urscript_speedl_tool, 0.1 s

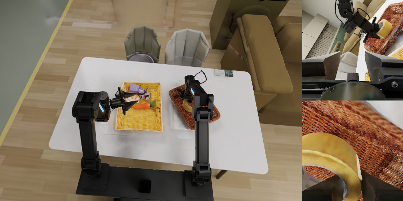R 253 1118 639, 4 99 16, -82 -6 57, 20. L -86 911 533, 94 9 34, 10 86 -50, 45. Camera 1186, 1 87 49, 100 -1 0

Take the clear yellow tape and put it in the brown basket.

speedl(in_tool([0.007, 0.004, 0.068, -0.04, 0.02, 0.03]), a=5) # right
rq_move(255) # right
speedl(in_tool([0.000, 0.000, 0.000, 0.00, 0.00, 0.00]), a=5) # left
rq_move(134) # left
